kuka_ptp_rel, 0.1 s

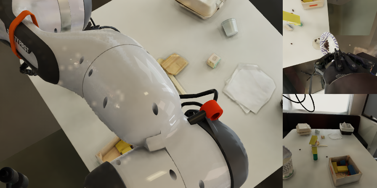R joints 10 27 22 -92 8 118 -8, 565 373 252, -15 26 -96, -51 81 30, 9. Camera 119 95 1125, 37 2 -93, 5 -100 0

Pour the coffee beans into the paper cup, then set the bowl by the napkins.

PTP_REL {A1 -0.96, A2 0.33, A3 0.28, A4 0.32, A5 1.44, A6 -0.62, A7 -1.34}
GRIP(9.1)
